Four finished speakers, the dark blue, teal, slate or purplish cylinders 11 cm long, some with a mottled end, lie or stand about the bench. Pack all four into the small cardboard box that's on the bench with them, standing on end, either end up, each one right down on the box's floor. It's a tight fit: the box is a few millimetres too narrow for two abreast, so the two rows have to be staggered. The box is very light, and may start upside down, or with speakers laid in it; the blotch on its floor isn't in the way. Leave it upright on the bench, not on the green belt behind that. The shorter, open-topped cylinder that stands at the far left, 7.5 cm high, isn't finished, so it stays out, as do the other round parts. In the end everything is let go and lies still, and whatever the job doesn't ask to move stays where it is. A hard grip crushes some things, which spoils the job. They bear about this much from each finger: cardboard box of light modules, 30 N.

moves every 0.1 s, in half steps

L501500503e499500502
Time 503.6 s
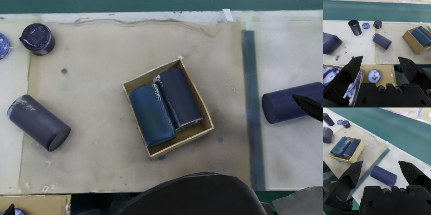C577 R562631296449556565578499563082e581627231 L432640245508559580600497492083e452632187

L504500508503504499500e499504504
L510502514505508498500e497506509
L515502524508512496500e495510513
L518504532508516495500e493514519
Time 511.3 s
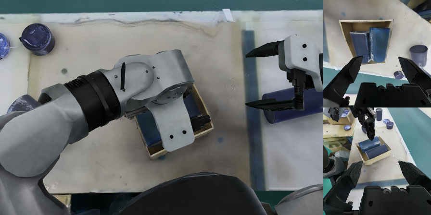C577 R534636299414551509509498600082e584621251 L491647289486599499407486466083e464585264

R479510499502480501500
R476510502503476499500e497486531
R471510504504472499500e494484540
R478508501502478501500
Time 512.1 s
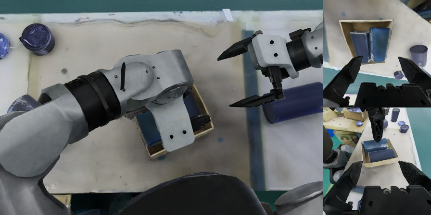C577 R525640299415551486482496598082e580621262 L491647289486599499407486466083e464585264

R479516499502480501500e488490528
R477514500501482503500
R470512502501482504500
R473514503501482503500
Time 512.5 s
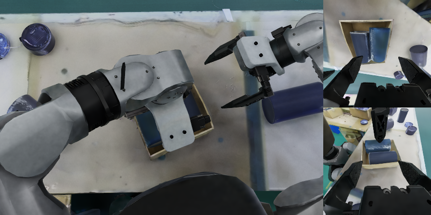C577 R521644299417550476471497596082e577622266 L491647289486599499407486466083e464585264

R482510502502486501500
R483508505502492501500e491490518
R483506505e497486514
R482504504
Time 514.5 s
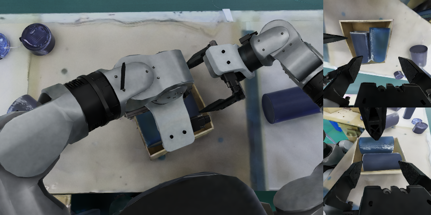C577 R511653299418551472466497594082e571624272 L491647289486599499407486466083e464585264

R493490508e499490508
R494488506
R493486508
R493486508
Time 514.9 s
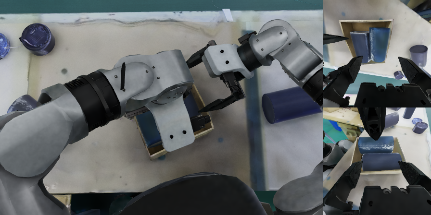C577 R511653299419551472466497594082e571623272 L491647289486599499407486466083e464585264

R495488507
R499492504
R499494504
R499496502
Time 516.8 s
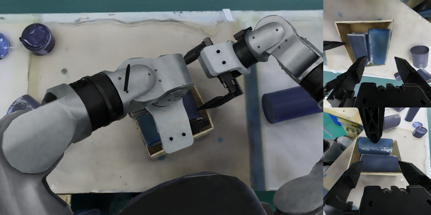C577 R509651299420553471460490591082e570622274 L491650289484599498407484468064e464586264

R497504497504494499500 L497510501
R497504497503496497500e500490506 L497510501
R497504497503494497500e499490508 L498512499499500502500
R498502495503494499500 L498510499
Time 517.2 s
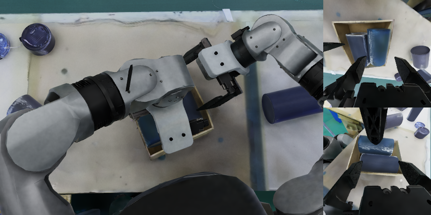C577 R509652299422555470457489590082e570621275 L490652289484599497407484468064e465587265

R496504494502494501500 L497510501
R497504497503496499500 L497510501499498502500
R498504499503496499500 L499512502
R497504497505494498500 L497512501
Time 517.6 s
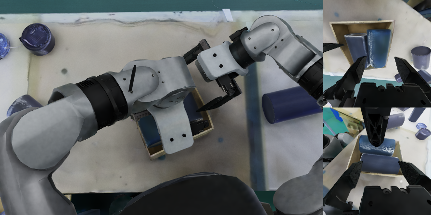C577 R509652298423555469455488589082e570621275 L491653288483598497407483468064e465588265

R497502497504494499500 L497510503
R497504497503494499500 L497510501499500502500
R495502496503494499500 L497510501
R495502496504494499500 L497510501
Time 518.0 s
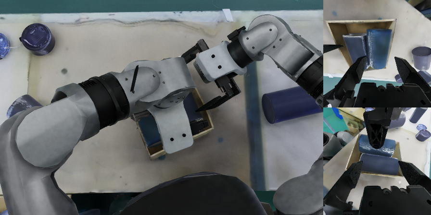C577 R508652298424556468453485587082e569621275 L490655289482598496407482468064e466589266

R497504497505494498500 L497510501
R497504497505494498500 L497512501499498502500
R497504497503494497500 L498512499
R496502494503494499500 L497508501
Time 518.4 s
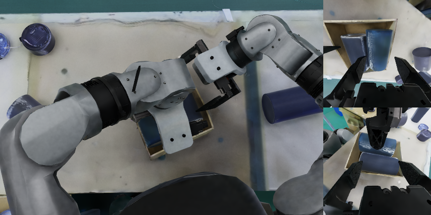C577 R508652298425558468451484586082e569621276 L490656288481598496407481468064e466590266

R496502494503492499500 L497508501
R494502494504490499500e495490509 L497508501
R493504495507490498500e495490509 L498510499
R496506494505492498500 L497510501
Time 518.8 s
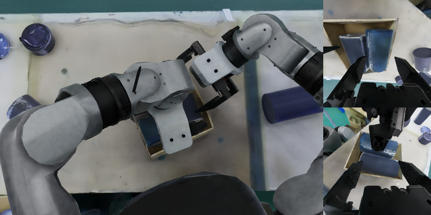C577 R507652297427560466447482583082e568620277 L490657289481598496407481468064e466591266

R498506495505494498500 L500512500
R497504497507492498500 L499512502
R497502497507490498500 L499512502
R496502499507490498500 L497510501
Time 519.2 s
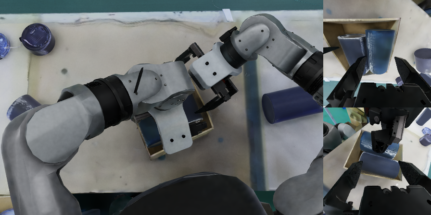C577 R507652296429561466443479580082e568619277 L490659289481598496407481468064e467592266

R495504496505490498500 L498510499
R493506495508488496500 L497510501
R493506495510486495500 L498508499
R494508494512484496500 L497508501
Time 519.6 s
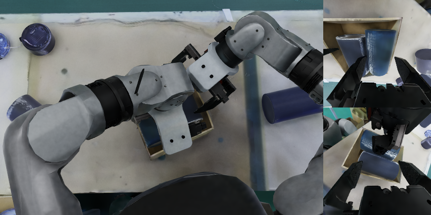C577 R506653296432564464438476575082e567619278 L490660289481598496407481468064e467593267

R492508493512484496500 L498508499
R494504494510488497500 L498506499
R496502494505492498500
R498502495
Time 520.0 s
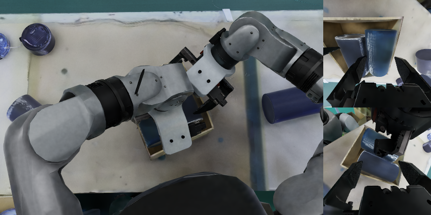C577 R505653294435567464434474570082e566619279 L490661289481598496407481468064e467593267

hold
hold
R500502500496504501500 L500502500
R501504503489512502500 L499502502497500501500
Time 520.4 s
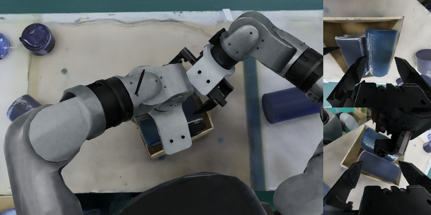C577 R505653294435567463434474571082e566619279 L490661289482598496407481467064e467593267

R502504505483516505500
R504506508483520507500 L499502504
R502504507483520507500
R502504505483520507500
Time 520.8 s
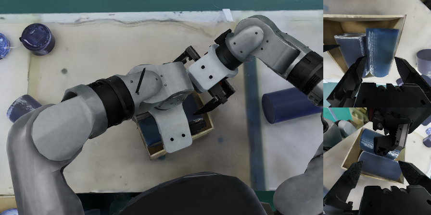C577 R506655296430562464442480579082e567621278 L490662289481598496408481467064e467594267

R502502505485518505500 L500500500
R502504507485518505500 L500502500
R504504508485518505500
R505504508483520505500 L498502499
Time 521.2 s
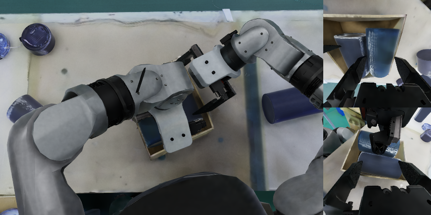C577 R507655297425557466450485585082e568622277 L490662289481598495408481467064e467594267

R502504505486516503500 L500502500
R504504508486516503500
R504504508483518505500 L500504500
R504506508483520507500
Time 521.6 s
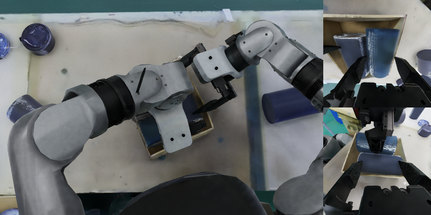C577 R508656298421553469458491590082e568622276 L490662289481598495408481467064e468594267

R502504505485518505500
R502506505490512503500 L500504500
R501506503495506502500 L500504500
R501506503 L500504500
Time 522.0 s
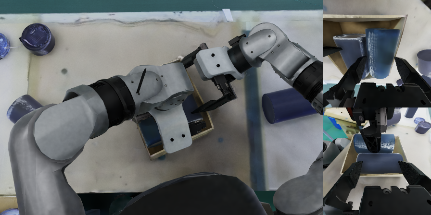C577 R508657299419551471464495593082e569623275 L490663289481598495407481467064e468594267

R500506500 L500504500
R501508498 L498506499
R501508498 L498506499
R501508498 L498508499
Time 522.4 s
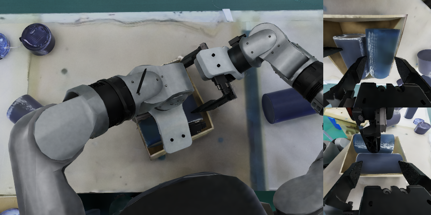C577 R508657299418550471464494593082e568623275 L490663289481598495407481468064e468595267

R500500500500500500500 L500500500
hold
hold
hold
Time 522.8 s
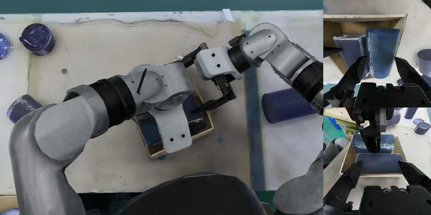C577 R508657299418550471464494593082e568624275 L490663289481598495407481468064e468595267

R500504500
R500508500
R500506500 L500502500501500498484
R500506500 L500502500501500498484
R500506500 L498500499500500500489
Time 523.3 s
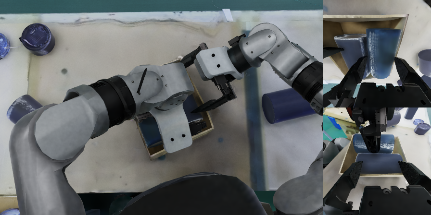C577 R508657299418550471463494593082e568624275 L491663289482598496407481468061e468595267

R500506500 L498500499500500500489
R500506500 L498500499500500500489
R501506498
R501506498
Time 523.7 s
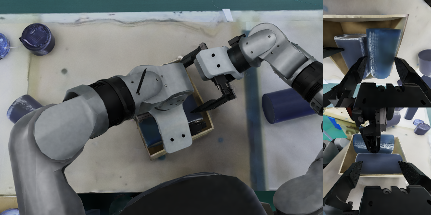C577 R508657299418550471463493593082e568624275 L491663289482598496407482468061e468594267

R501504498 L498498499
R501504498 L500496500
R501504498 L500492500
R501504498 L500488500
R503504499 L502480501
R503504499 L501474503
R503504499 L501468503
R503506499 L501468503
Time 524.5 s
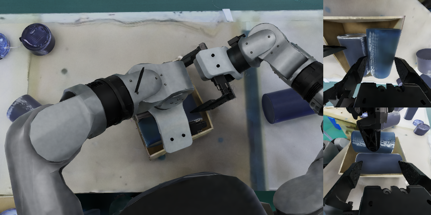C577 R507657299418549471463493593082e568624275 L491660289482598496407481468061e467593267

R503504499 L501468503
R503504499 L501472503
R503504499 L501478503
R503504499 L501478503
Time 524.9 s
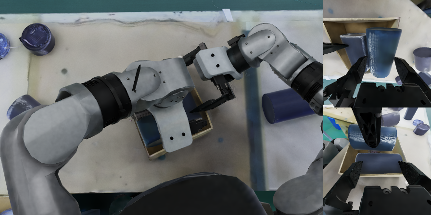C577 R507657299418549471463493593082e568624275 L490657289481598495407481468061e466591266

R503504499 L503478503
R503504499 L503478503
L505478504
L505478504
